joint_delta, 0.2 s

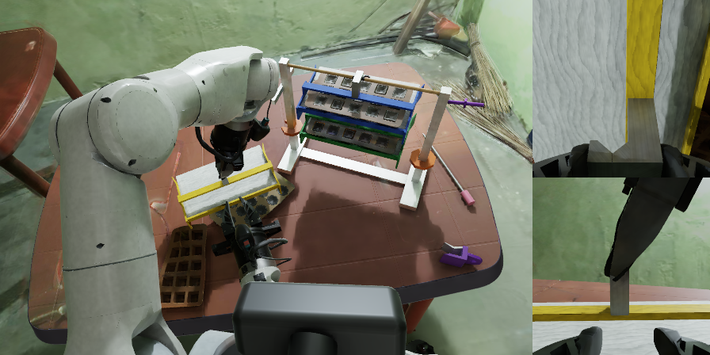R joints 100 86 -159 -97 10 8 -45, 386 196 144, 90 42 -4, 43 -91 0, 29. L joints -32 -83 67 -69 -61 52 -69, 466 237 176, -18 38 -91, -91 -42 0, 33. Camera -4 -11 851, 54 17 -82, 9 -99 -14

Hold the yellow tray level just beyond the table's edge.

R501499500501500499501502 L500500500500500500500467
